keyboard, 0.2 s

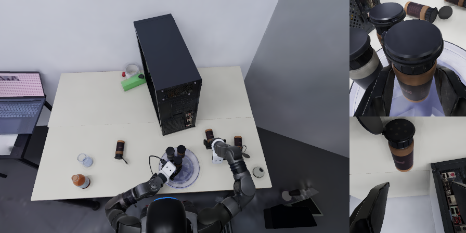R 176 1010 402, -14 80 59, -99 -9 -12, 62. L 2 1036 292, 61 38 69, 73 8 -68, 41. Camera 1117, -1 88 47, 100 1 0

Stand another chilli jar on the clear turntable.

R> d3 f12 w3 q1 l2 x1 L> f5 s1 x41
